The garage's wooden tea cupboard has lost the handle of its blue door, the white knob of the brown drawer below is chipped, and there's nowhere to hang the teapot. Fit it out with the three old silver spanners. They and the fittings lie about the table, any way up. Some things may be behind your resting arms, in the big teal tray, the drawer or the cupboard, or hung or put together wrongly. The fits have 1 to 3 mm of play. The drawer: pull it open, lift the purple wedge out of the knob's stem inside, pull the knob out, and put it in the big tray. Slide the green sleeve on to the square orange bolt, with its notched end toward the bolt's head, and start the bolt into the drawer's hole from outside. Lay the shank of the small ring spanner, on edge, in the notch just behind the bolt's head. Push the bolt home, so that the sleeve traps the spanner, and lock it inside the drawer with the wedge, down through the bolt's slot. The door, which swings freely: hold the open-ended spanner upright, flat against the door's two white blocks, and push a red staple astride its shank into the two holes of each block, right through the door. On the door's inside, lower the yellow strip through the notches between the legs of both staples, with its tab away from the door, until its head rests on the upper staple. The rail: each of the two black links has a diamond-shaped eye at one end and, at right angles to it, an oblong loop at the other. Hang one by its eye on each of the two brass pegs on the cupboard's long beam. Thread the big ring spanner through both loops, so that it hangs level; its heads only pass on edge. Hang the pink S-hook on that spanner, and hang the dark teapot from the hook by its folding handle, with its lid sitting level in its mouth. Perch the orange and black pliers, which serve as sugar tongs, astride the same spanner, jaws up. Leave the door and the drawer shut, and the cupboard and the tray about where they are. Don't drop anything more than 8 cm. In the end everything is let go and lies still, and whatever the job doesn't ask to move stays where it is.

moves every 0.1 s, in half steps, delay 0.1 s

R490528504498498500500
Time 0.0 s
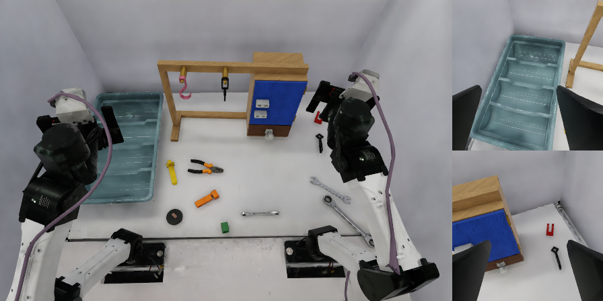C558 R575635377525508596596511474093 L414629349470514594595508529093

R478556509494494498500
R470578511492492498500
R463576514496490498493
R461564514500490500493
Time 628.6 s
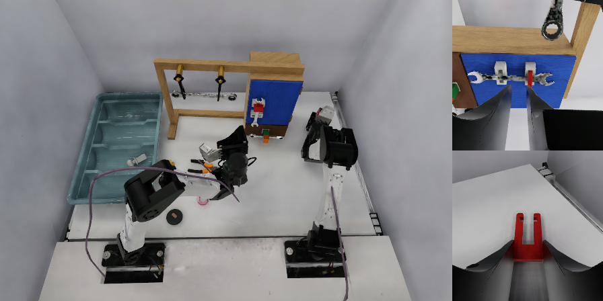C558 R608734439541507591591500459033 L511685386486500599497400499020

R496478498 L502500506507520520500
R496454498 L504502508511528528509
R496430498 L504504510516534533509
R496408496 L505496514520536535511
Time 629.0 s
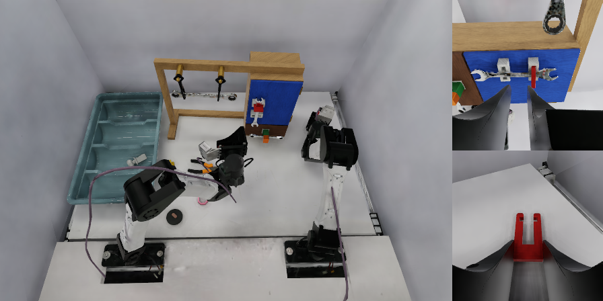C558 R608734438541509591591500459033 L511686386493497600504400497025

R496386498 L510494510524538537505
R496394502510500500490 L512496507526538537509
R496416502512500499490 L514498505526538539506
R496442500512500499490 L514504505528538539509
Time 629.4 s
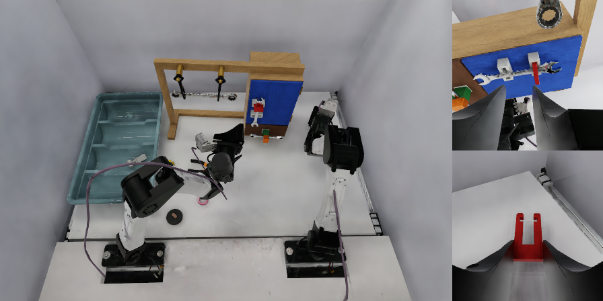C558 R608725438541512590591499459033 L510685388508489599517402488036

R496458500510500500490 L514512505528536541505
R475448479508502502490 L514518501526532539509
R456438460504504502490 L514526499524528537505
R439426443500504504490 L514528497522526533500
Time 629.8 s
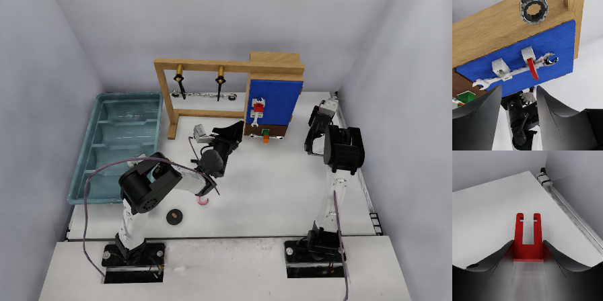C558 R607726436541515590591498459033 L510684391524480595529408474045

R444410461508504504490 L512526497515522527500
R440404461510506504490 L508526500515520525505
R446420452508508504490 L506526500517520525505
R443438435500510506490 L504528500519520527500
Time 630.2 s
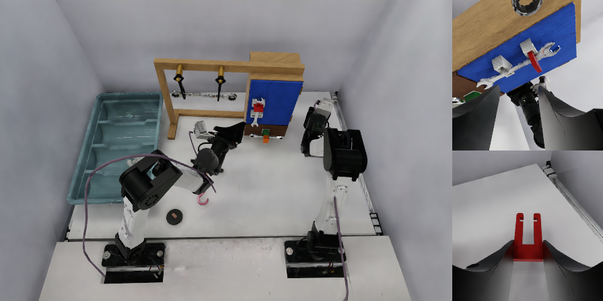C558 R599720429540519589591497459033 L511685391534477591536414464050

R454442450504510504490 L504530500515516523500
R454436452506508506490 L504530498515516525505
R453436446506508504490 L504528498517518525505
R445442432502508506490 L502528500519518527500
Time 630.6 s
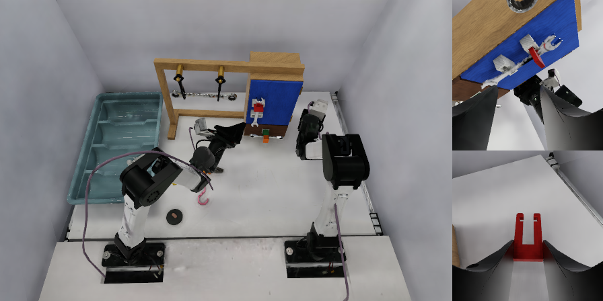C558 R591717422541523588591495459034 L512686392542474587541420456054

R453442446506508504490 L500530500515514523500
R452440448508506506490 L502530500515516523500
R453448442506506504490 L504526498517516523500
R445454430502506504490 L502528500519518525500
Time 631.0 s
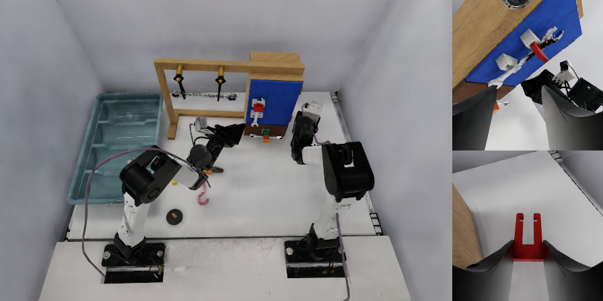C558 R582712414540526588591495460034 L511688393550473583545427449056

R453452446506504504490 L500526502517514521500
R454450448508504504490 L502522502517516521500
R457456442508504504490 L502520502519516521500
R447458430506502504490 L502518504521518523500
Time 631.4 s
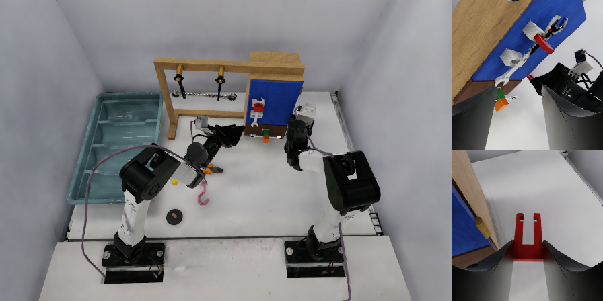C558 R574708406538528588592494462034 L511690394557474578548434442056

R453458444508500504490 L502516504519514519500
R454454448512500503490 L504512506521516519500
R454460448512498503490 L506510506523518519500
R439462439512494503490 L504512510523518521500
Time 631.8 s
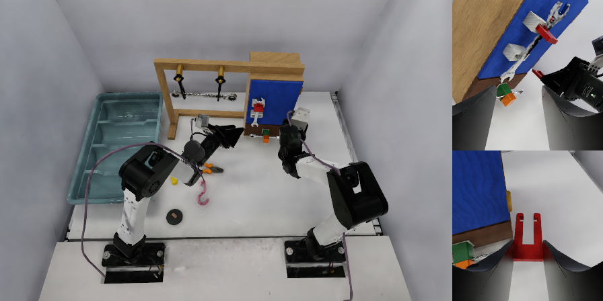C558 R565705399534528590594494466034 L510693394564475573550442436056

R452462452512496503490 L502512508519514519500
R452456456516496505490 L502514506519516519500
R450458458516494505490 L504516506519516521500
R436460451516490505490 L504520510521518523500
